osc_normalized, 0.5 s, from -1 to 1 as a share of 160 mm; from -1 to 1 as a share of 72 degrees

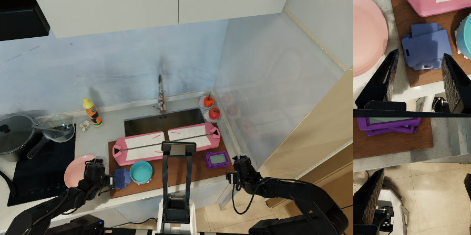R 236 -273 145, 55 0 -83, 5 -100 3, 89. L 207 316 149, 62 -2 -78, -1 -100 1, 45. Camera -104 2 1071, 57 1 -82, 4 -100 1

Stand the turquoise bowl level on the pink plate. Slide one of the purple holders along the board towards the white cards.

[0.365, 0.190, -0.099, 0.003, 0.189, 0.010, -0.89, 0.143, -0.210, -0.126, 0.000, 0.177, -0.003, 0.05]
